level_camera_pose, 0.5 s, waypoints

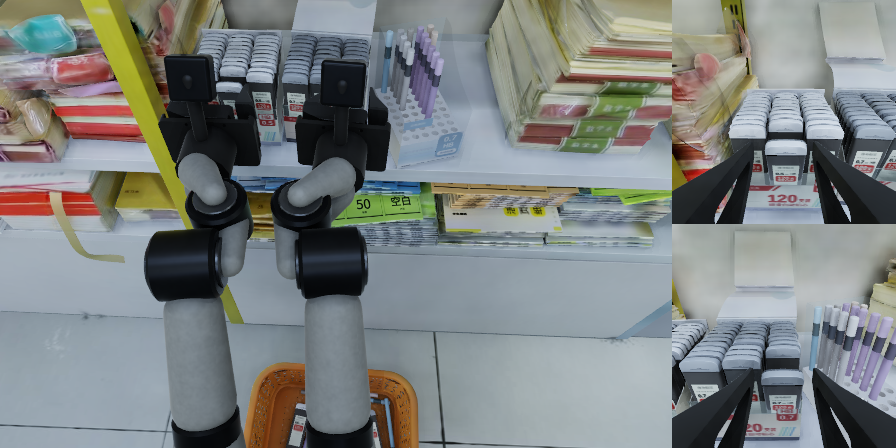R 17 377 444, 12 3 99, 99 0 -12, 47. L -135 377 448, 4 4 100, 100 0 -4, 47. Base. Camera 1078, 0 83 56, 100 0 0
R504594361512503599599500488047 L466594362504504600600500496047 B500500500

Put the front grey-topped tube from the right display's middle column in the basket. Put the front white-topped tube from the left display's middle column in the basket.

R504596361511503599599499489026 L466596362504504600600500496026
